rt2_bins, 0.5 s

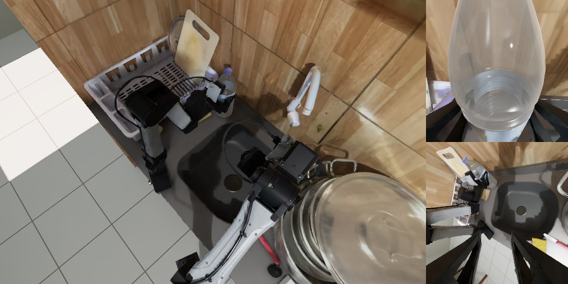R 272 7 496, 9 67 -74, 50 -68 -54, 50. L 379 398 289, 91 40 -13, 40 -92 0, 76. Camera 76 -189 1110, 18 42 -89, 92 -39 0

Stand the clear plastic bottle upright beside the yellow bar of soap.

0 128 128 128 128 128 128 124 127 128 126 127 130 128 1
